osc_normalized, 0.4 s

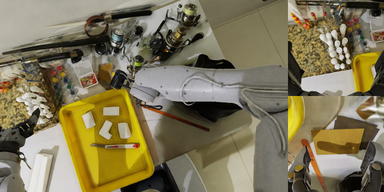R 402 -155 24, 7 4 -100, 68 -74 2, 89. L 460 242 231, 81 -14 -58, -17 -99 0, 121. Camera 298 -105 907, 9 -5 -99, -39 -92 1

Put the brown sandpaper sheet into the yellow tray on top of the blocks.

[0.007, 0.012, -0.056, 0.000, 0.000, 0.009, -0.49, 0.000, 0.000, 0.000, 0.000, 0.000, 0.000, -1.00]
